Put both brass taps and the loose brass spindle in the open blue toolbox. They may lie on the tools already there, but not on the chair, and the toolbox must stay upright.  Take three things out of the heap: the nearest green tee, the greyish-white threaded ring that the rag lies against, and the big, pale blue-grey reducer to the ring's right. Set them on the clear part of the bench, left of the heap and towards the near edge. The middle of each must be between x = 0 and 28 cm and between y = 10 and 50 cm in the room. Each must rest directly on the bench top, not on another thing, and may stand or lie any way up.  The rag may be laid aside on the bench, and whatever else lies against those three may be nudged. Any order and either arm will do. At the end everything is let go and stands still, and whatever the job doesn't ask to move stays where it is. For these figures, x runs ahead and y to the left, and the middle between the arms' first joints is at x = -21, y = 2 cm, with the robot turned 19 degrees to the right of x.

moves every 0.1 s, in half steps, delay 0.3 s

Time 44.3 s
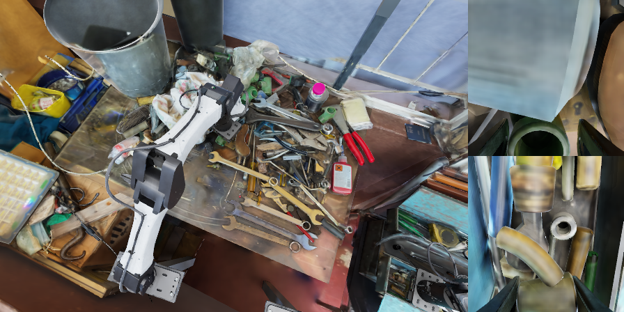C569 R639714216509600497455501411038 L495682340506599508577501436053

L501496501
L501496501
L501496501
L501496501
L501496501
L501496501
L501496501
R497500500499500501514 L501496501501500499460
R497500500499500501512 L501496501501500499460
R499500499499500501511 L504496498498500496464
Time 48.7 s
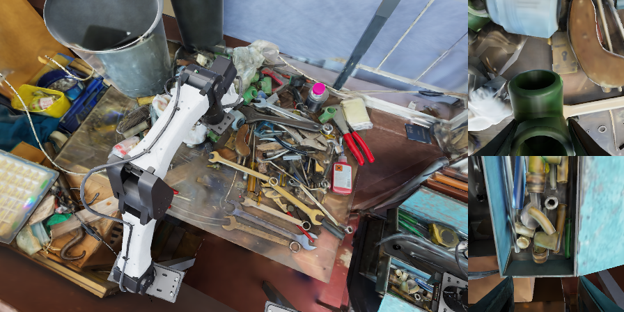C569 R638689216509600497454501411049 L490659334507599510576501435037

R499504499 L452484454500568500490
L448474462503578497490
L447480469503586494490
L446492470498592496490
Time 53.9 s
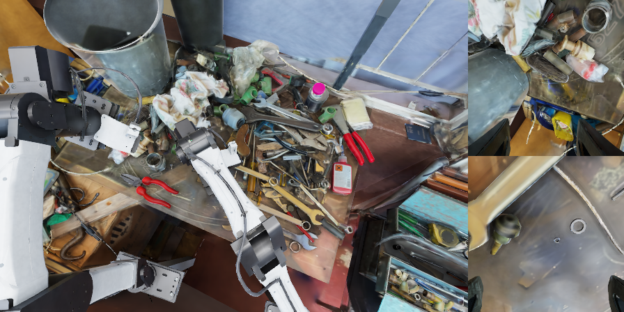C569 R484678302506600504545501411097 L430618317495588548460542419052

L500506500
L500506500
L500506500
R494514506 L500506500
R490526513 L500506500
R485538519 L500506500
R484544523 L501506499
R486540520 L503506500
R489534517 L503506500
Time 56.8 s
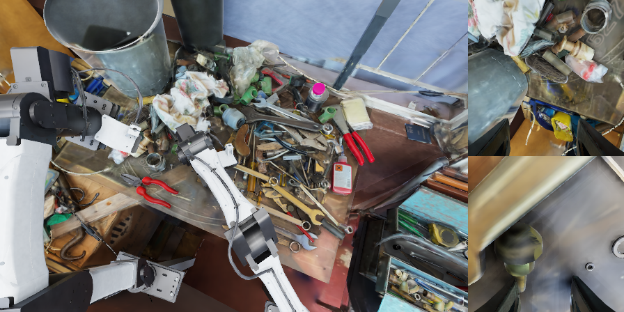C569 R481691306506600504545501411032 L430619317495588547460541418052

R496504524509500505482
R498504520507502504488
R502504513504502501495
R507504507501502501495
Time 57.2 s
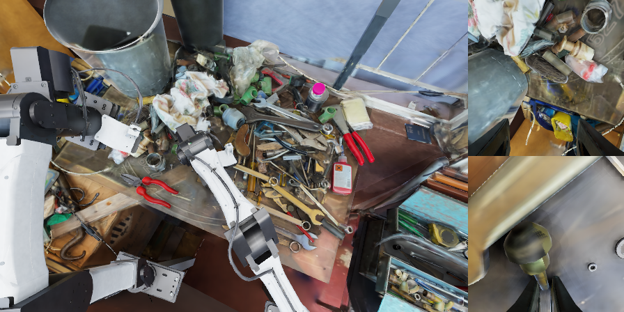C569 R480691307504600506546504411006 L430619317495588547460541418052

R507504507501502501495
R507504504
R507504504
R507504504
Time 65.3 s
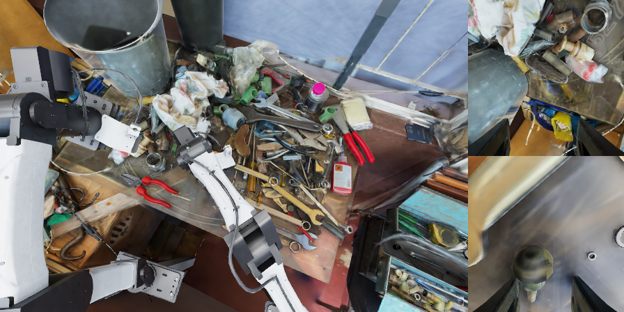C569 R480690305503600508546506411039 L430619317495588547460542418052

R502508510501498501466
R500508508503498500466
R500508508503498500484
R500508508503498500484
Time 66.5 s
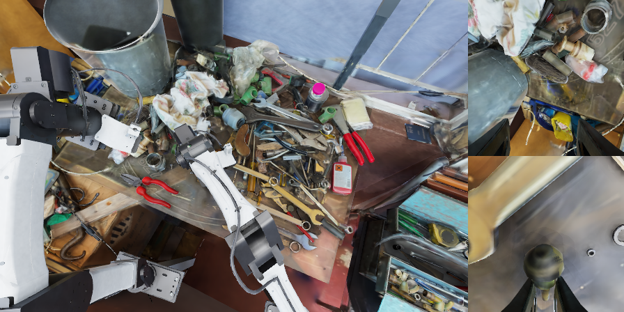C569 R481684305502600509547507412017 L430619317495588547460542418052

R517492480493500496490
R510508484493500496490
R508510486493500496490
R508508488496500496490
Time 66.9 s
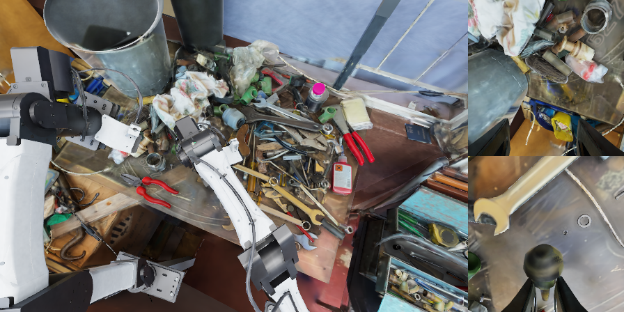C569 R484672303500599512546511412017 L430619317495588547460542418052

R507506490
R505504491
R503496497
R500492500
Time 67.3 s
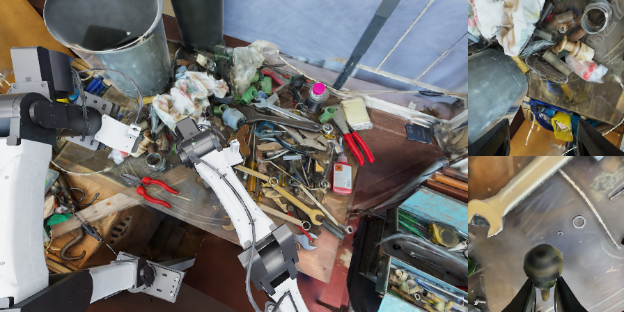C569 R485673301502600510546508412017 L430619317495588547460542418052

R500494500
R500494500
R499492501
R499494501
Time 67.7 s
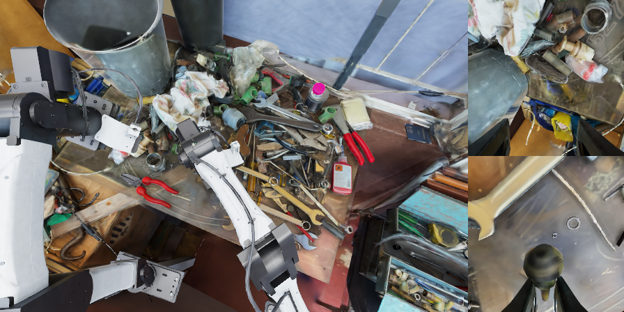C569 R485674301502600509546507412017 L430619317495588547460542418052

R500496503
hold
hold
R520494494 L516510510499504499500
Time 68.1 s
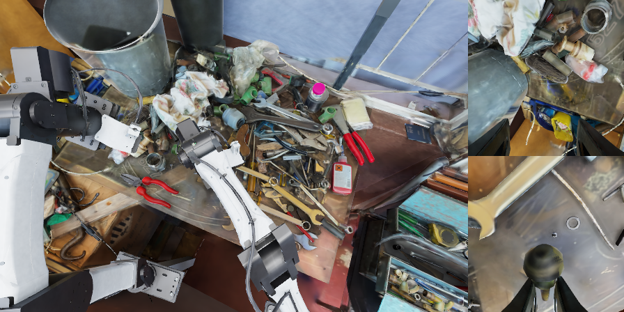C569 R485673301502600509546507412017 L430619317495588547460542418052

R541490486500502500490 L533518518499510499500
R581484470500504500490 L566540535496518499506
R612478469501506501490 L590560550493526499506
R636476464501508501490 L612576565491530497508
R643476466504508501490 L621580574493530499505
R643480460504510501490 L628580578494528497508
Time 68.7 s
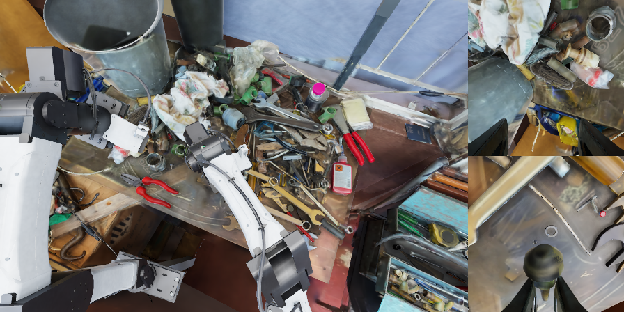C569 R497670294504600507544504410017 L438623321499589546453540421057

R643484454501512501490 L629578579494526497506
R645486453500516500490 L629570582497524497508
R646488451500520500490 L628560583500522497505
R647492447497524500490 L631560580501520496507
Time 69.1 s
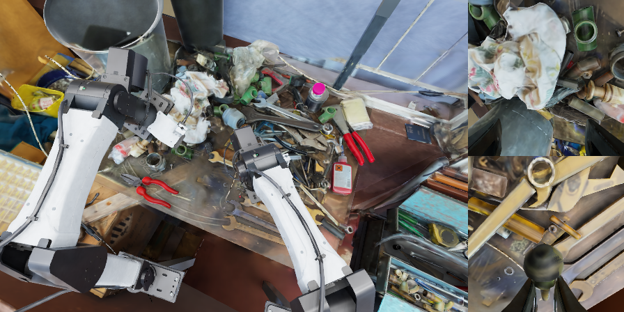C569 R526663285505600507534505406017 L461640333507593537439534428068

R646496443497526500490 L629564576500518497505
R644498439496530502490 L616564567497516497505
R644504433493532502490 L605560558496514499500
R643508429492532503490 L573544539494508500500
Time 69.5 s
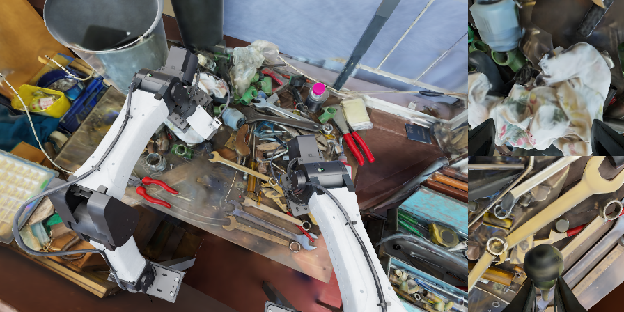C569 R549659278507599508519507402017 L480650344512593535432533435076

R640514426492532503490 L549534522493506502500
R637522420490530504490 L521520501493502502500
R634528418492528506490 L507512493493502502500
R630538414494526506490 L501510490494500503500
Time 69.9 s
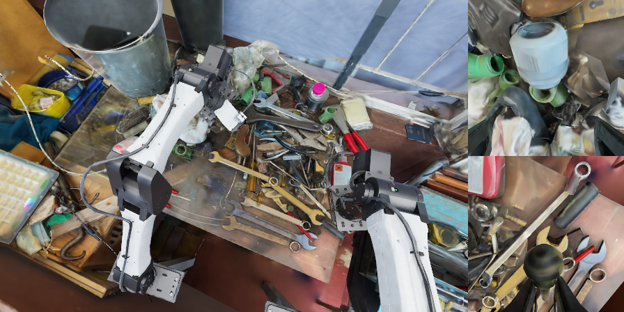C569 R575657267509599505495506400017 L495658354515592535428535440078

R625550412494524506490 L501508493
R623566415496522507490 L501508493
R624576422496522507490 L501508493
R627592428497518509490 L501506496
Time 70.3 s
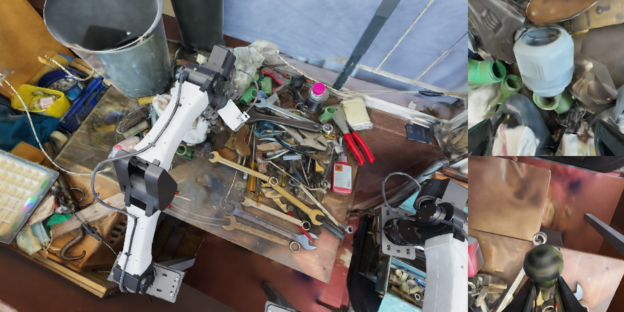C569 R599659250510599501474504404017 L495659353515593534428534439078

R629600432499516507490 L503506497
R632606443500510506490 L501506499
R639606453503506503490 L499504499
R631604470
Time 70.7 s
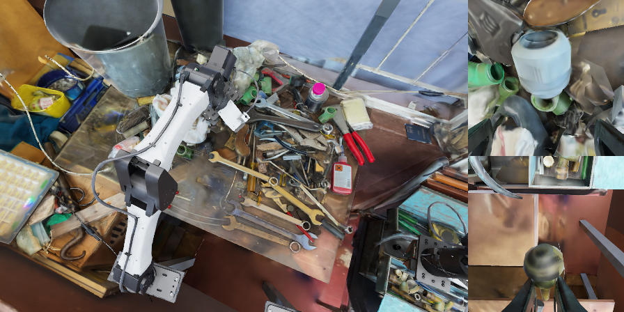C569 R618669234506600496458499409017 L495659353514593533428532439078

R617602476504496498490
R586584488506494500490
R564568494506494500490
R538546503506494500490
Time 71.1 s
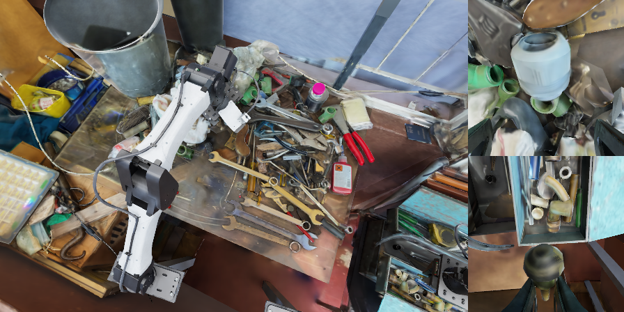C569 R638684225505600494453497412017 L496659352514594532427532439078

R521534507504496501490
R510530510504498504490
R507530510504498504490
R506532508504498504490
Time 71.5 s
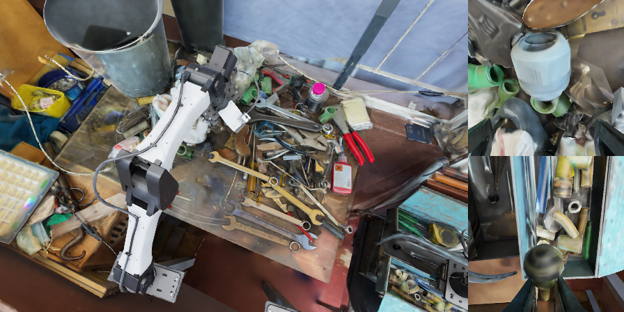C569 R645688223507600495455499411017 L496659352514594532427532439078

R503534508503498506490
R502530507503500506490
R503518506
R504504504
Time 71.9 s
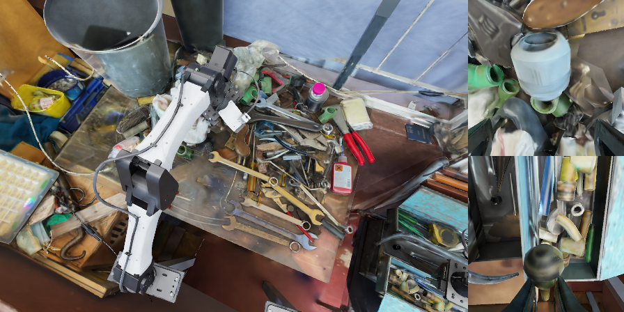C569 R645691224505600496455498411017 L496659352514594532427532439078

R506496503
hold
hold
hold
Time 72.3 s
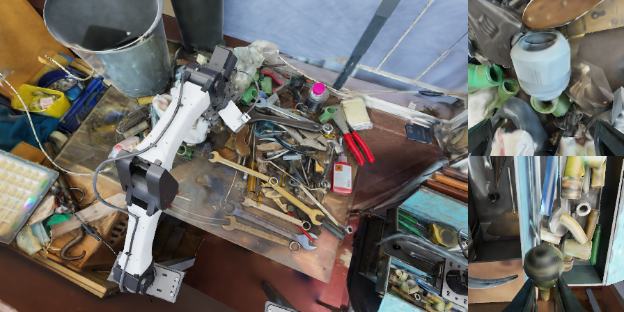C569 R646692224505600497455499411017 L495659352514594532427532439078

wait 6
R497520497 L507522504497500500500
R498542496 L514546508494498500500
R498574493 L517566514494496500500
R496604490 L522574518494496500500
R494606492 L523564522
R498590496 L522554524
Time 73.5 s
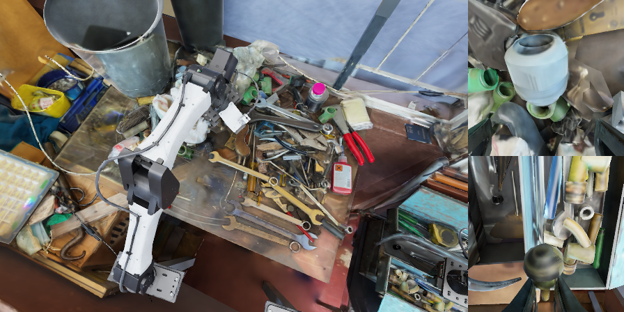C569 R647695224506600497455500411016 L496666353513595529428529437078

R504562501 L519536524504498496500
R506546503 L515530517
R501532501 L513516512
R494524500 L509508508
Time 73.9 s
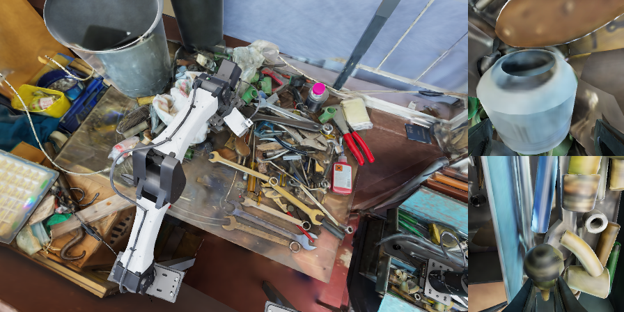C569 R645709223503600496454498411016 L498676355512595527428527436078

R491518497 L507504504
R489516497 L506502503
R489514497 L506502503
R491510497 L507502501
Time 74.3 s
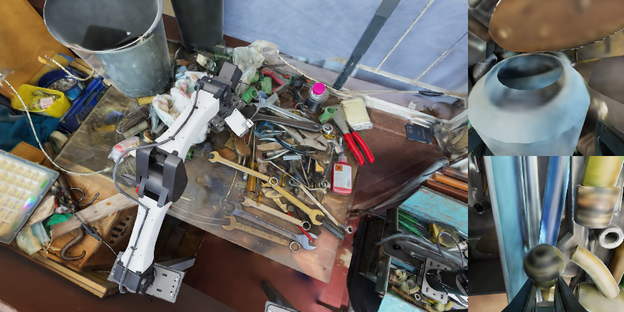C569 R647711223506600497454500411016 L498678357512595528429528436078

R497504500 L507502501
L506500500
L504500501
L504500501
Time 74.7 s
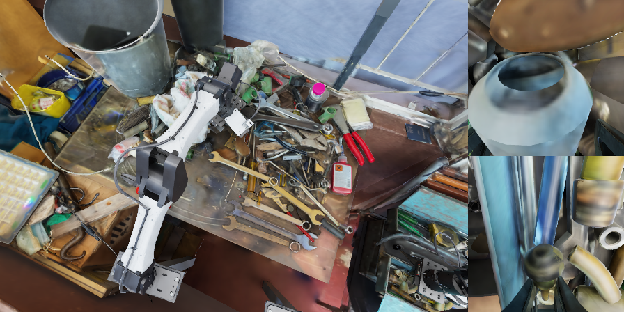C569 R646713223505600497455500411016 L499678357513595528429529436078

L506500500
L504500501
L504500501
hold
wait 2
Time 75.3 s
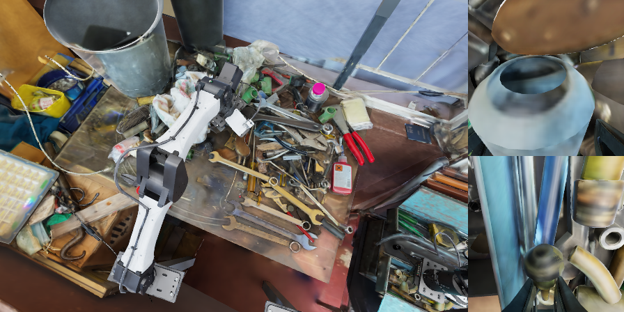C569 R646713223505600497455500411016 L499678357513595529429529436078

hold
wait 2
R499500499500500500514 L499500499500500500460
R499500499500500500512 L499500499500500500460
R499500499500500500510 L494500497499500501460
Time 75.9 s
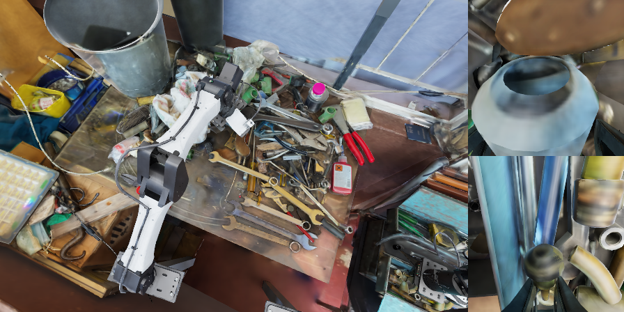C569 R646713223505600497455500411016 L499678357513595529429529436078

L491500495499500504460
L493500496499500504460
L493500496499500504460
R499482501 L488482489
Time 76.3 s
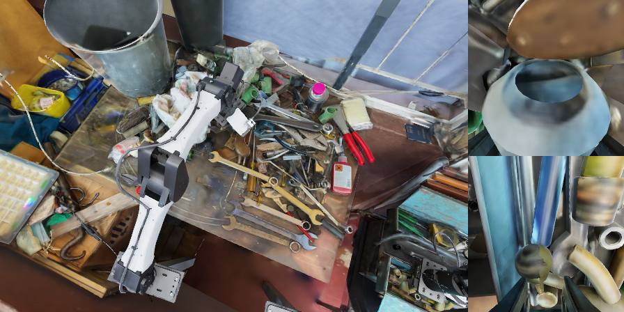C569 R646713223505600497455499411028 L501678358515594530429531437060

R499464501 L485462483
R497426500 L482434475
R499390501 L478406465
R507362504 L466372434
R516346507503500491500 L455344408501498501490
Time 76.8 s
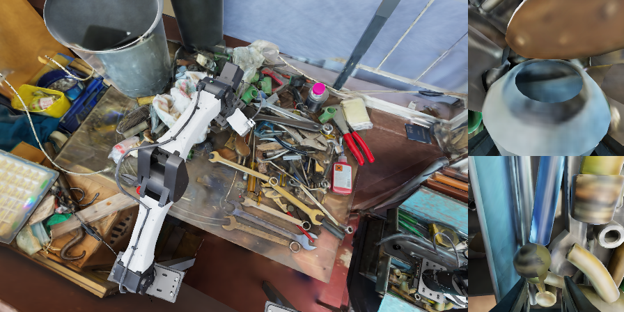C569 R644713223502600496455498411028 L500678357514595529429530437060

R514370505503500491500 L442366373504492498490
R506402503 L440396360511488494490
R497438500 L430440359514482494490
R500454500 L427464380518478493490
